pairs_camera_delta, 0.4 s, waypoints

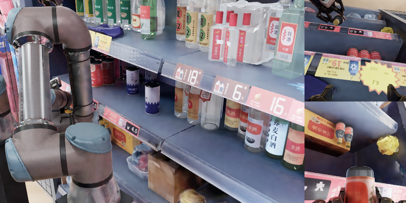R -358 -5 1517, 14 2 99, -99 -7 14, 46. L -416 -396 1438, 35 65 68, -75 -24 62, 88. Camera 947, 0 -92 -40

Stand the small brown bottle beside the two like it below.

R: position x=-27 y=+95 z=+52 rotation rx=+2.0 ry=-11.0 rz=-5.5 grip=-40
